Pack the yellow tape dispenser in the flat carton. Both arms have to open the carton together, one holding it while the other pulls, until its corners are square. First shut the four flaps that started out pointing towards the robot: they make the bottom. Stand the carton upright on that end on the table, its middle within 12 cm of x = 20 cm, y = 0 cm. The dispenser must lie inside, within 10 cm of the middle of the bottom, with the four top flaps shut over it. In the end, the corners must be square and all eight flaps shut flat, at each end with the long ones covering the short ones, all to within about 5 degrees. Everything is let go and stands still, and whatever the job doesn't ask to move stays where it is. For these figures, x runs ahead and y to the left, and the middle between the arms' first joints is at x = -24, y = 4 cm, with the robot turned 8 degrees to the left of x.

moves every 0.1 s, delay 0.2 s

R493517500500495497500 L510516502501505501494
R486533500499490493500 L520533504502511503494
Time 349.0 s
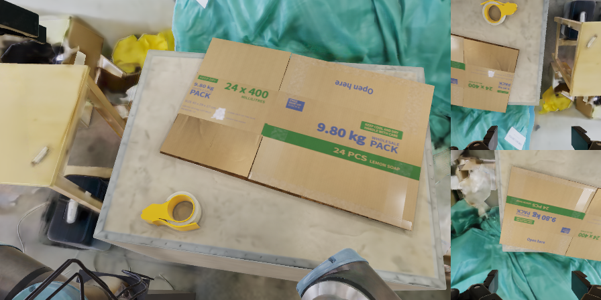C566 R584586310506588547401499514088 L418586335507588546401501513088

R475557499499483488494 L534555506504519505485
R467576499498477483494 L544572508505525507485
R461589498498473480490 L551584509506530508482
R458597498497470478490 L555591509507533509483
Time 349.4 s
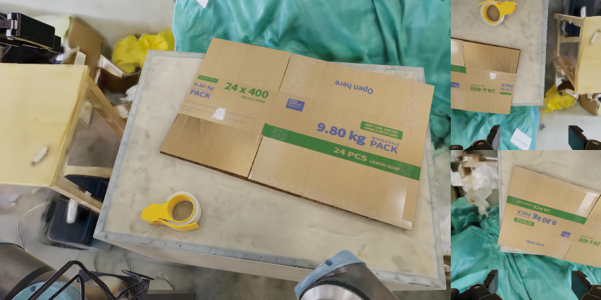C566 R580595310507588546400506504088 L423595336510588547403498524082

R456599498497469478491 L557594509507535509482
R456600497497468477493 L558596508507536510483
R455601497498468477492 L559597508507536510482
R455601497498467476493 L559598508507537510483
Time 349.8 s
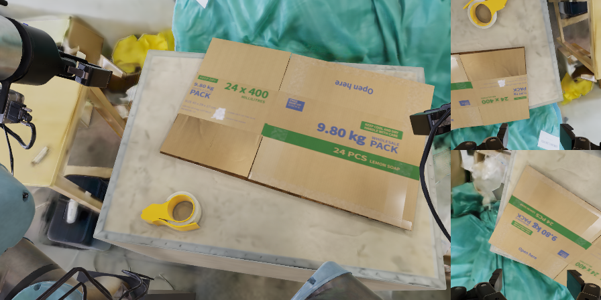C566 R571615310511588546404521483079 L435613339516586549411491546065

R455602497498467476492 L559598507508537510481
R454603497497467476492 L559598507508537510482
R455600496497468477492 L558598507508537510481
R456597495497469478493 L558597507508537510482
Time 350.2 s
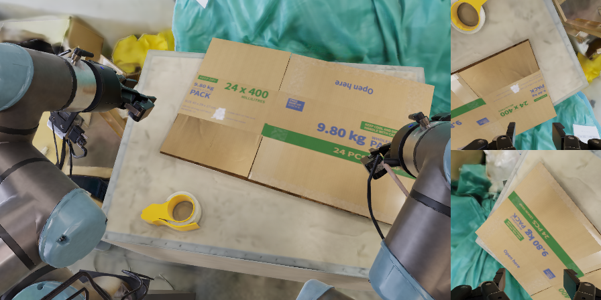C566 R561639310515586548418538458072 L449637341524585548430481569048

R459589495498472480493 L558597507507537510482
R462583494498474481494 L558597507507537510483
R467575494498477484494 L558598507507537510482
R471570495498480485495 L558598507507536510483
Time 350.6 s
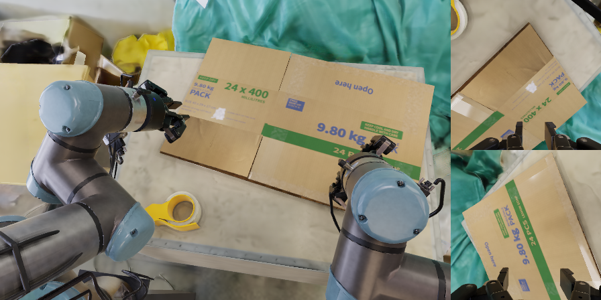C566 R551663310518585550440550438065 L464660343531584545456471585030

R475566495498483488495 L556596506507535509482
R478563496499485489500 L556593507507533509483
R482564497499488491500 L547580506506528507487
R485566497499490493500 L539567505505523506488
